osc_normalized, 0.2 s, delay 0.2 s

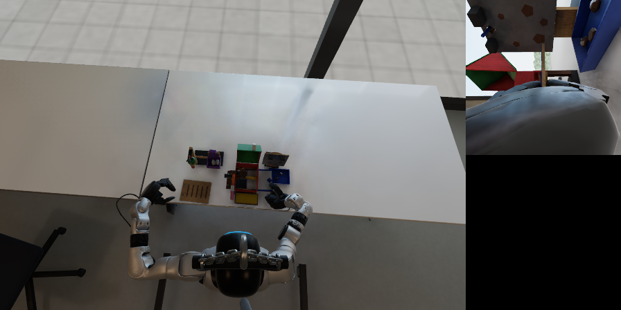R 342 -151 73, 86 51 -1, -2 1 -100, 4, tips -28 78 130, -26 86 123, -56 38 53. L 259 265 184, 3 -87 -49, 100 4 -1, 22, tips 29 68 127, 29 96 124, 58 42 50. Camera 26 15 1137, 40 1 -92, 3 -100 0

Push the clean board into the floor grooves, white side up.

[0.007, 0.087, 0.000, 0.000, 0.000, 0.000, 1.00, 0.000, 0.000, 0.000, 0.000, 0.000, 0.000, 0.000, 0.000, 0.000, 0.000, 0.000, 0.000, 0.000, 0.000, 0.000, 0.45, 0.000, 0.000, 0.000, 0.000, 0.000, 0.000, 0.000, 0.000, 0.000]
